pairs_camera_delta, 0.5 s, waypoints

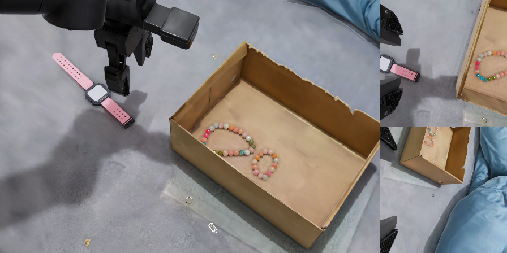R 257 238 596, 28 -39 88, 94 31 -16, 82. L -103 -95 863, 3 45 89, -38 83 -41, 51. Camera 840, 0 -48 -88

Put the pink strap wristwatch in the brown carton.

L: position x=-89 y=-6 z=+66 rotation rx=+1.6 ry=+5.3 rz=+22.9 grip=+16
